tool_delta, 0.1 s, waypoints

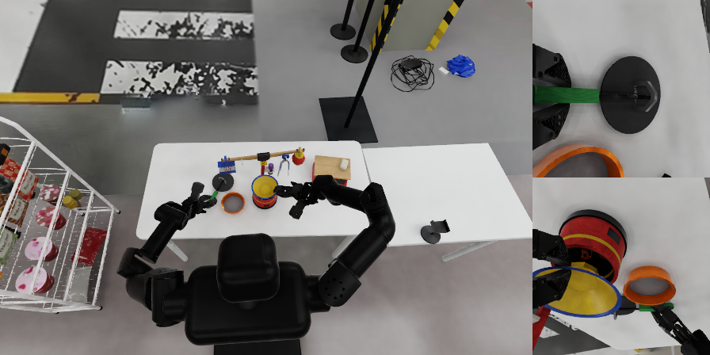R 63 1258 626, -65 68 33, -61 -73 30, 3. L -283 1378 644, 31 73 61, 89 0 -45, 18. Camera 1395, 1 87 49, 100 -1 0

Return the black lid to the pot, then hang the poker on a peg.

R500500500499501501497 L518498483500487500482
